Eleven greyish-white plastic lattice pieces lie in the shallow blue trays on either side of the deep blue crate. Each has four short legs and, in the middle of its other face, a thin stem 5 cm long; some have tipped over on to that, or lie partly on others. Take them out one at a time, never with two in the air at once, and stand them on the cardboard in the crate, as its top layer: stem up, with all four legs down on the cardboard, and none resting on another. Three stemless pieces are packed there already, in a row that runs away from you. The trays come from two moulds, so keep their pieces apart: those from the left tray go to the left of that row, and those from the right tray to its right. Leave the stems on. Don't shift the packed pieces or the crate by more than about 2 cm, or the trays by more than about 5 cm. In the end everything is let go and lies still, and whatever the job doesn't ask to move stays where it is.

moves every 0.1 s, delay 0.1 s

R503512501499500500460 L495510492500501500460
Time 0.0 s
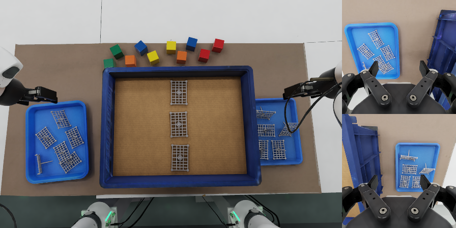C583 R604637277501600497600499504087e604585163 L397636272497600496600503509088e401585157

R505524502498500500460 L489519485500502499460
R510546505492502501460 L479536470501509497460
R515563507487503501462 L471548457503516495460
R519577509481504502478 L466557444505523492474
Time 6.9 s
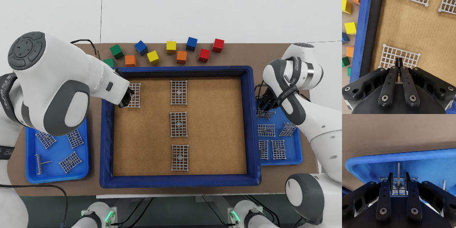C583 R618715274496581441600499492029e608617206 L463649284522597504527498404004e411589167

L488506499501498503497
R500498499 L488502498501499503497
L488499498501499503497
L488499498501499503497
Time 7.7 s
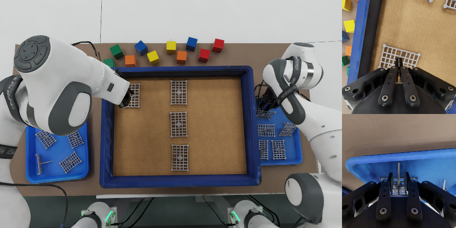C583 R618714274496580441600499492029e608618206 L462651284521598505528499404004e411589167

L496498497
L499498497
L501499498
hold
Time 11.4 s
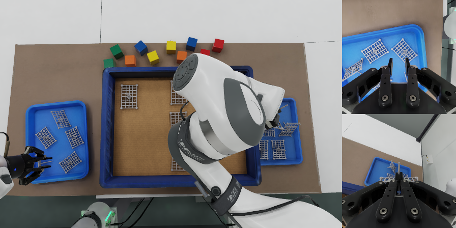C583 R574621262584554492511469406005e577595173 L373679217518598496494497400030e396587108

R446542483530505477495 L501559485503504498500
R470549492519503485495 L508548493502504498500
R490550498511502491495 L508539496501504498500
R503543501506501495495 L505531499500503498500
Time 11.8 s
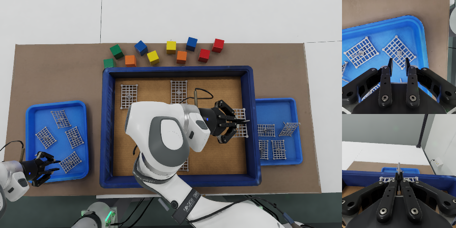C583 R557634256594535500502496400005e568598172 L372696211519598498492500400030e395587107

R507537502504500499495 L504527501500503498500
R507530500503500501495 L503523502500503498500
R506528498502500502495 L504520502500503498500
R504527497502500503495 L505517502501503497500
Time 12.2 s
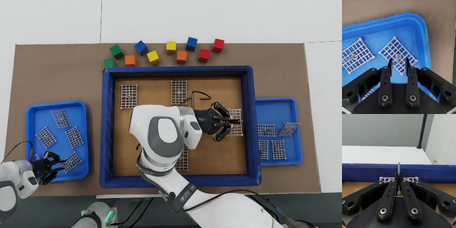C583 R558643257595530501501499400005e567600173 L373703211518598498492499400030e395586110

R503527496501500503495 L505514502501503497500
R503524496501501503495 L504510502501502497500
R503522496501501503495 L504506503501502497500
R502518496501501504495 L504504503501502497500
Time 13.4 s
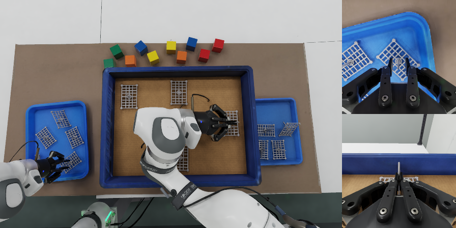C583 R559652257595531501501500400005e567600173 L374708211520598498489500401030e393585113

R502498498 L500498502
R501497498
R500497498
R500498498
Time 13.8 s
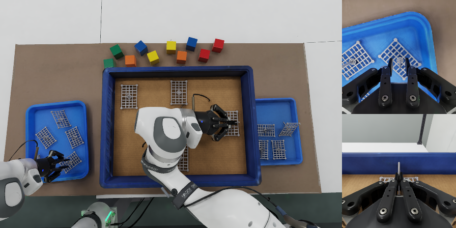C583 R559653257595532501501500400005e567599173 L374708212520598498489500401030e393585114

R499498499
hold
hold
hold
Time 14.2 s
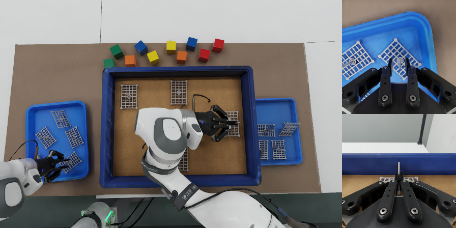C583 R559652256595532501501500400005e567599173 L374708212520598498489500401030e393585114

hold
hold
hold
R500500501500500500525 L500500499500500500470
R500500501500500500525 L500500499500500500470
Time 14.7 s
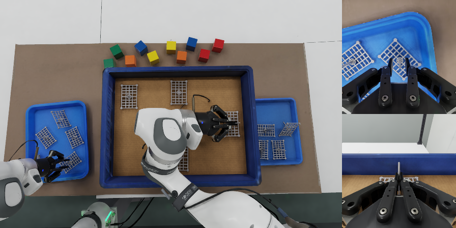C583 R559652256595532501501500400005e567599172 L374708212520598498489500401029e393585114

R500500501500500500525 L500499499500500500472
R500500501500500500511 L500499499500500500487
R496487500 L500485500
R493475500 L501471500
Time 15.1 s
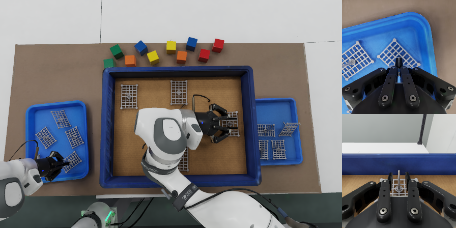C583 R559652256595532501501500400030e567599173 L374708212520598497489500401004e393585114

R498456497500500503500 L508446502
R503440494500500506500 L516426503
R527443488501500512500 L529413504503496501496
R548451482502501518500 L539409505503494501496
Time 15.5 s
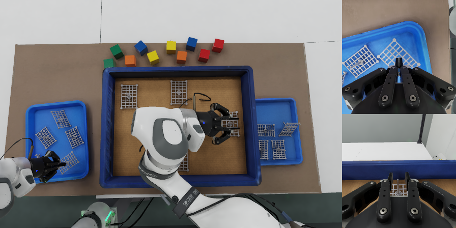C583 R558643255593536501500502400030e570596170 L377695213521598495487497401004e394586109

R569475475502502525500 L548412505503488502496
R583498471503502530500 L553417506502483502496
R589520467503502533500 L555421508501477503496
R588534463504502533500 L555424508501474503496
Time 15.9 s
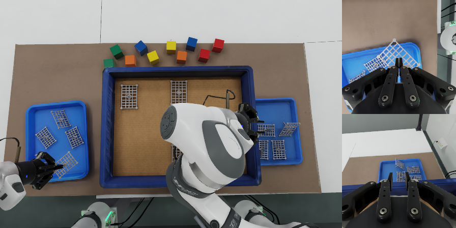C583 R575634252581558499495505400030e588586158 L392668215520598498497499400004e397590099

R582546461504502533500 L555425509500472503496
R575553460504502533500 L555425510500471502496
R569557462504502533500 L556427511500471501496
R565558464504502534500 L557429512500470501496
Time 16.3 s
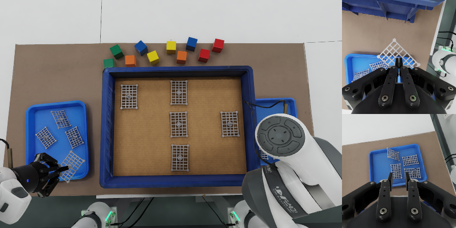C583 R600647243556583498487507401030e612582138 L411646218518598504522500402004e400591097

R562558466504502534500 L562436515500470501496
R560556467504502534500 L566442519499470500496
R557557469503502532500 L572462523499470500496
R554557471503502530500 L575479526499470500496
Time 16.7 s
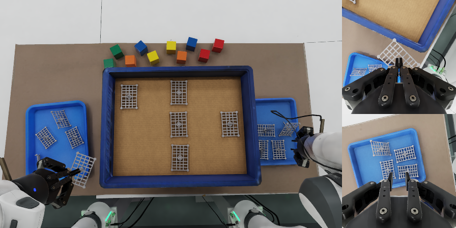C583 R620666235525597497480503402030e628587120 L434626220517598510548501412004e404590099

R544560477503501522500 L573505527498473500496
R536562482503500515500 L570523529500476499496
R520557489502499507500 L546539524500483499496
R511551495 L524549518501488499496
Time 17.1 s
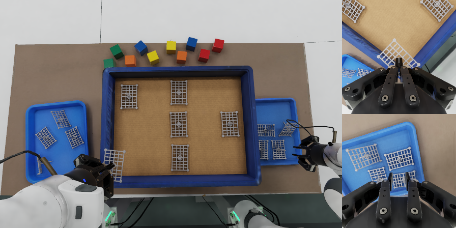C583 R633687228500600499476499403030e635592112 L459627224514598512566500425004e409588106

R509540500 L503547512501491499496
R513533502500498496500 L492543507502492499496
R517527503499498494500 L488534503503493500496
R519523504499497494500 L488528501503494500496
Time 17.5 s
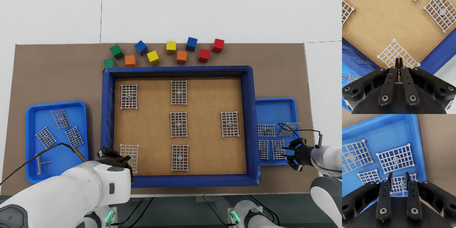C583 R631700226494600501475499403030e635591114 L464641227514598510570498428004e410587109

R520518504499497494500 L489522499504495500496
R520516504499497494500 L490519499504496500496
R519512504499497494500 L490515498504496500496
R518510504499496495500 L491513498505497500496
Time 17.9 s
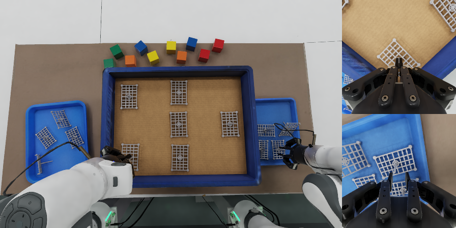C583 R631707226495600500474499403030e633589118 L464648227514599510571497429004e410587109

R517506504499496495500 L492508499505497500496
R516502504500496495500 L492504500505497500496
R515499505500497495500 L492501500504497500496
R515498505500497495500 L492500500504497500496
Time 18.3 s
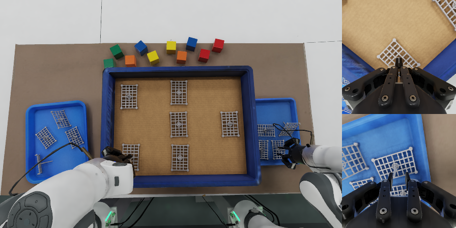C583 R632709226496600500474499403030e633588120 L463650226514598510571497430004e410587108

R515498505500497495500 L492500501504497500496
R515498504500497495500 L492500500504497500496
R515498504499497496500 L493500499503498500496
R513498503499498497500 L495499499
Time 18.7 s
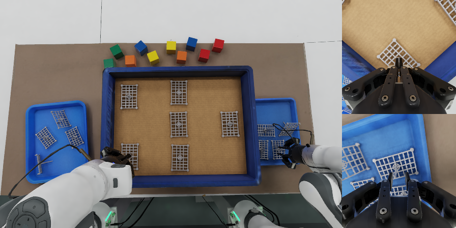C583 R633709226497600500476500403030e632588121 L462651227514598513572499431004e410588106

R511498503 L498499500
R508499501
R504499499 L502500501
R501499498 L503501501
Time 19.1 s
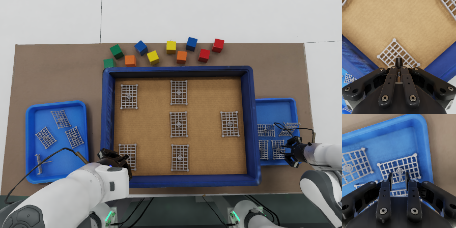C583 R636709228500600500477500403030e631587122 L461650226514598515573501431004e410589103

R499499498 L503501501
R498499498 L503501501
R498499498 L503501502
R498499498 L502501502
R498499498 L502501502
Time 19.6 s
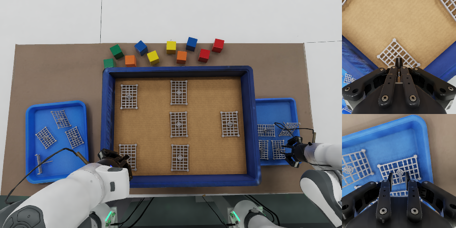C583 R636709228500600499477499403030e631587123 L461650226514598515573500431004e410589104

R498498499 L502501502
R498498499 L502500502
R498498500 L501499502
R498498500 L501499501
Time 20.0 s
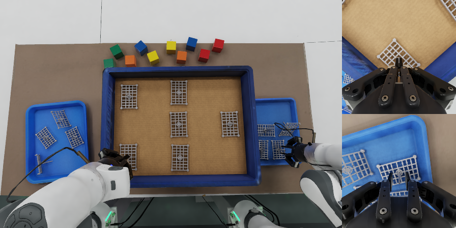C583 R636709227500600499477499403030e631587123 L461651226514598515573500431004e410588104

R498498500
R498498500
R498498500
R498498500
R498498500
R498499500
R498499499
hold
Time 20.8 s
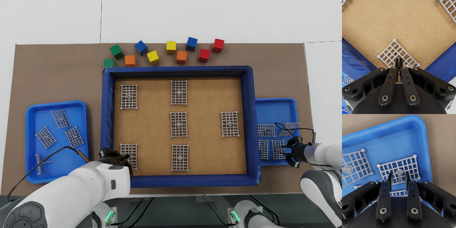C583 R636709227500600499477499403030e631587122 L462651227514598514573500431004e410588105

hold
hold
hold
R499501499
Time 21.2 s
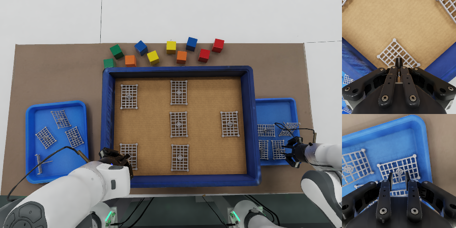C583 R636708227500600499477499403030e631588122 L462651227514598515573500431004e410588105

R499502499
R499501499500500500470 L499500500500500501526
R499501500500500500470 L499500500500500501526
R499501500500500500472 L499500500500500501525
R499501500500500500490 L499500500500500501513
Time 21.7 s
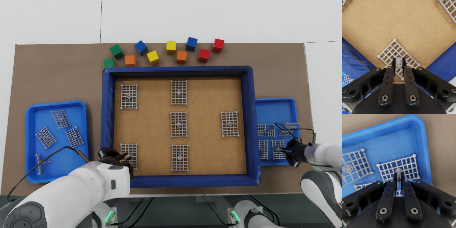C583 R636708227500600499477499403007e631588122 L462651227514598515573500431022e410588105

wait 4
L498500500
L498500500
hold
hold
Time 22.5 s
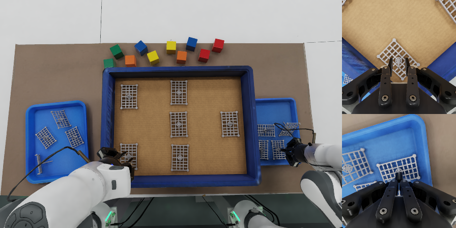C583 R636708227500600499477499403004e631588122 L462651226514598515573500431030e410588105

L498486500
L497471500
R500488501 L481456504500500499500
R499475501 L465447509501501497500
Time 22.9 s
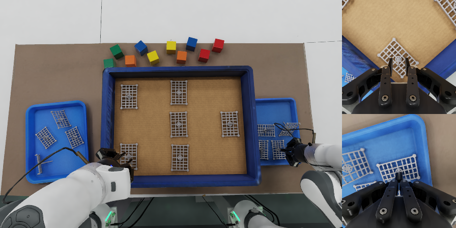C583 R636708227500600499477499403004e631588121 L461647226513598514573500431030e410588105

R494452505 L440456518503503494500
R489432510 L423469523504506492500
R479418518 L412492523506508490500
R472413523 L410508520507509488500
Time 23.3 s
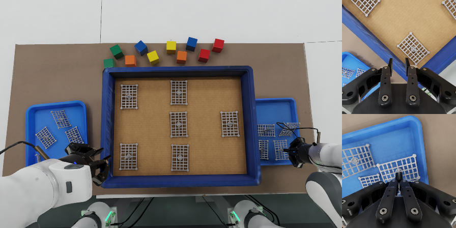C583 R633698228500600499479499402004e631588118 L445634232518597516572498431030e407588106

R464417528 L413525517508509488500
R458422532 L418535515510509487500
R453427536 L424543514511509486500
R451429538498502499496 L428547514512509485500
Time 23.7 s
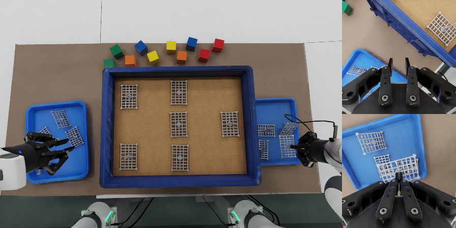C583 R623673234499600502479501402004e630589115 L415639238529594519567495425030e402587107

R451432542497503499496 L430550515512509485500
R451434545496503498496 L430552517512508485500
R450436548495503498496 L431554518512508486500
R447438550495502497496 L431555520512507486500
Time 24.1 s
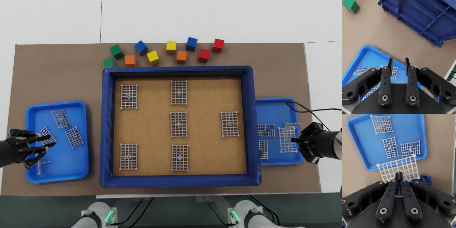C583 R609651242497600503478503402004e627586121 L391654241542587524560494420030e396586111

R443441553496502497496 L431556521513507487500
R440444554496502497496 L431556523513507487500
R435450557496502497496 L430554526513506488500
R432455559496502497496 L428554527512506489500
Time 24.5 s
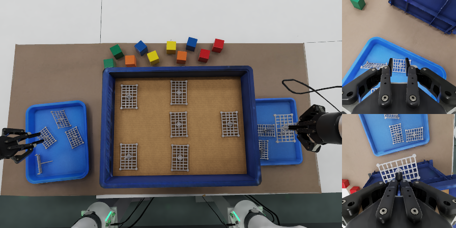C583 R593633253496600503478502403004e617583135 L368671243556577530554495416030e390584126

R426471562496503497496 L432559530509505492500
R422486564497502496496 L434566534508505495500
R421508564497502496496 L457569537505504498500
R423524562497502496496 L477569537503503500500
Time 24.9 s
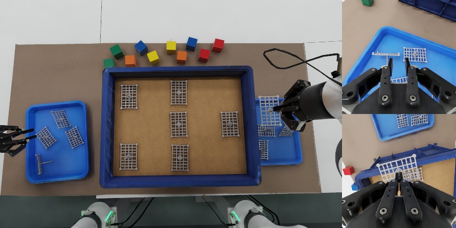C583 R574622267496600502477501403004e604583153 L350687248564568534550496414030e387586154

R436538552497502496496 L497555532503502501500
R448545542498502496496 L510537526504501500500
R465543530499501497496 L508515518506500500500
R476537520 L501500511507499500500
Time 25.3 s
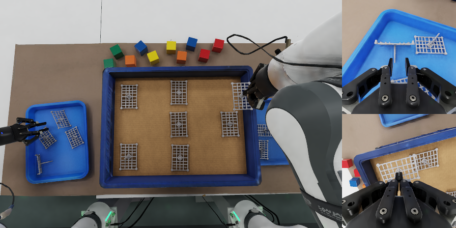C583 R558633280498600499477499403004e593588168 L349706256566569530547493412030e386594176

R484523512 L496494508507498501500
R486514506 L494493506507497501500
R487509504 L495494506507497501500
R487508503 L495494505507497501500
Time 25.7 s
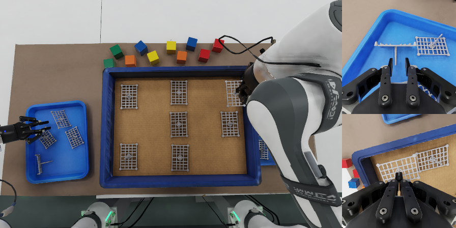C583 R556638283499600499477499403004e591589171 L350706257566569530546494412030e386595177

R487508503 L497495503505498500500
R487508503 L499496500504499500500
R488507503 L501497498
R491506503 L503499498
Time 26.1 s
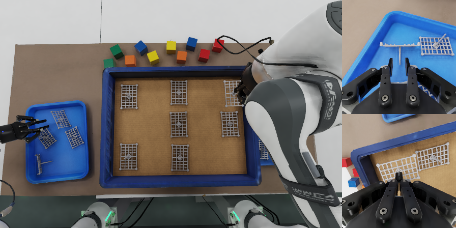C583 R554639283499600499477499403004e590589171 L348705259565568534547499412030e386595177

R495504504 L503500498
R499503504 L502500499
R502500503
R502498502
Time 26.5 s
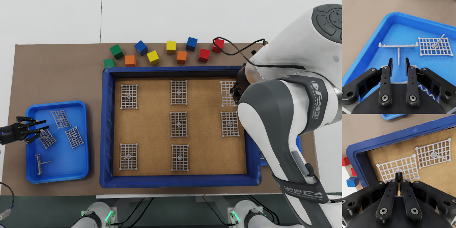C583 R552641283499600499476499403004e589590171 L349705258565567535548500412030e386594175

R501497502
R500497501 L501501501
R500498501
hold
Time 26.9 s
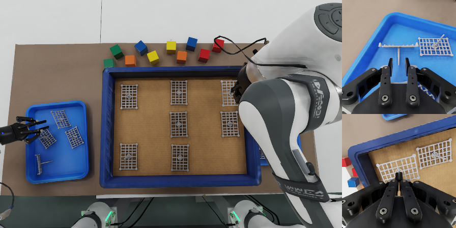C583 R553640283499600499476499403004e589590171 L349705258565567535548500412030e386594175

hold
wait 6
R502507499 L504506503
R502515501 L510511506
R503521502 L515516508
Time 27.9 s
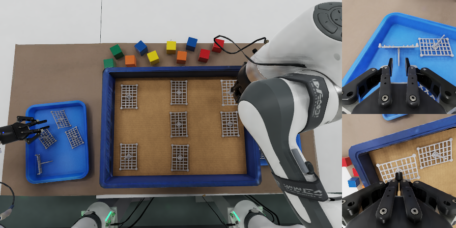C583 R553641284499600499476499403004e589590172 L349705258565568535548500412030e386594175

R504525503500500500496 L517519509
R504525503 L516520509
R504523502 L513520508
R503519501 L511518507
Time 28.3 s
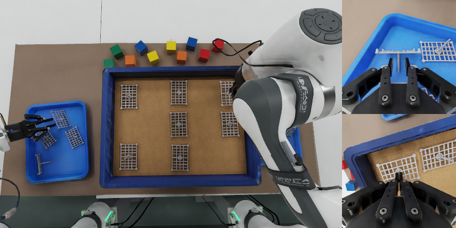C583 R553647285500600498475498403004e589591172 L355709261565568535548499412030e387594176

R502516500 L509517507
R502511499 L507514506
R501507499 L506513505
R501504498 L503510503
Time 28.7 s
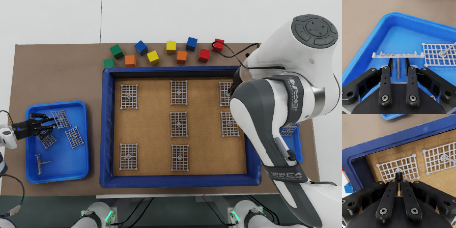C583 R554650285501600498474498403004e589591172 L358712263565568535548499412030e388595178

R501503498 L501508502
R501503498 L499506501
R501503498 L499505501
R501503497 L499505501
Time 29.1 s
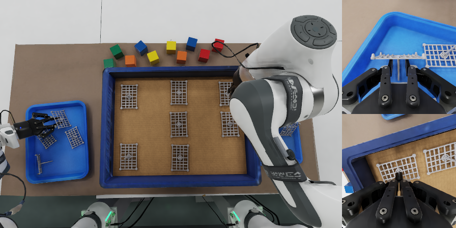C583 R554651286500600498474498403004e589590172 L359713263565568535548499412030e388595179

R501501496 L499504500
R501499495 L499502500
R501499495
R500499496 L499499501
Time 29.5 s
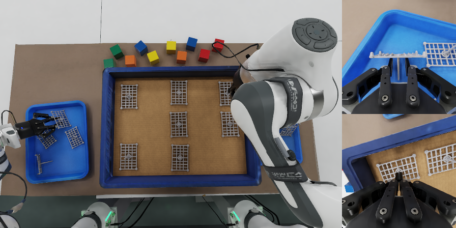C583 R554652286500600499475499403004e589590171 L359715263565568535548499412030e388596180

R499499498 L499498501
L499498501
L499498501
R501500502 L499498501
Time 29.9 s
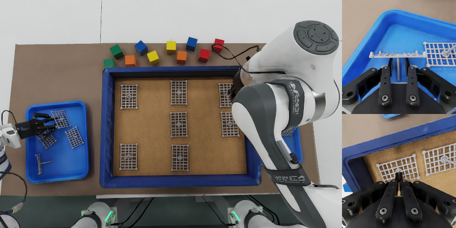C583 R554651284499600499476499403004e590589170 L359715263565568535548499412030e388596180

R502500502 L499498501
R502500502 L499498501
R502500502
R502500502
R502500502
R502500502
R501500502
